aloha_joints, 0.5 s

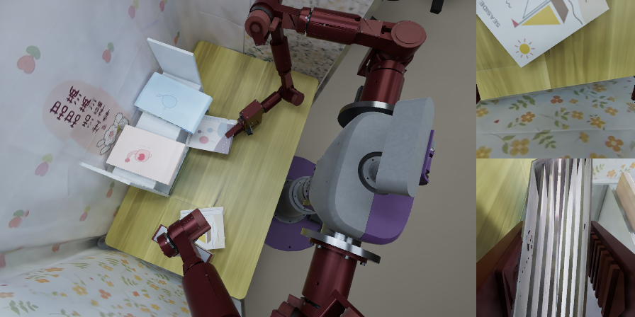R joints -7 92 -75 -109 -57 88 62, 390 -92 92, 47 88 -4, 5 2 100, 28. L joints 118 -100 68 112 11 45 65, 344 334 210, -5 13 -99, -99 12 7, 92. Camera 243 190 1043, 8 -21 -97, -93 -36 0
[2.061, -1.746, 1.182, 1.954, 0.187, 0.783, 1.131, 1.00, -0.114, 1.609, -1.307, -1.895, -0.993, 1.534, 1.089, 0.31]

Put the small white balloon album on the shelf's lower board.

[2.061, -1.746, 1.182, 1.954, 0.187, 0.783, 1.131, 1.00, -0.060, 1.619, -1.286, -1.712, -0.846, 1.462, 1.265, 0.00]
